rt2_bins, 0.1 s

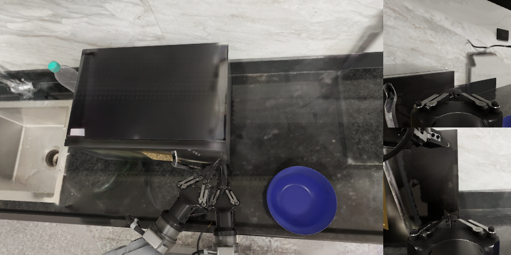R 579 -136 78, 100 7 0, 7 -100 -1, 0. L 577 -134 212, 81 -58 0, -58 -81 0, 0. Camera 476 -193 885, 27 18 -95, 5 -98 -17

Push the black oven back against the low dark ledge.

0 129 128 128 128 128 128 255 129 128 128 128 128 128 255
